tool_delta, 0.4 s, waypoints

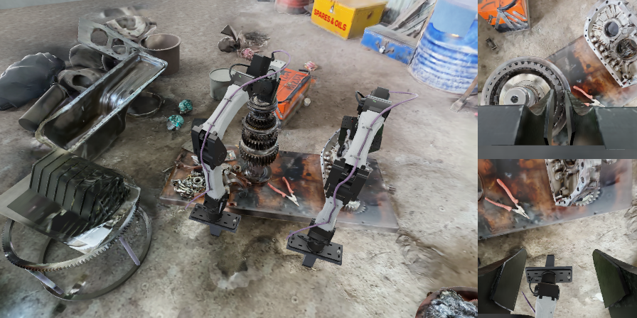R 443 682 730, 16 88 44, 94 0 -34, 87. L 144 600 932, 56 51 66, 77 -1 -64, 15. Camera 1095, 1 72 70, 100 -1 0

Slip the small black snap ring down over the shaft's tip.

R500500500 L531504475501499499499
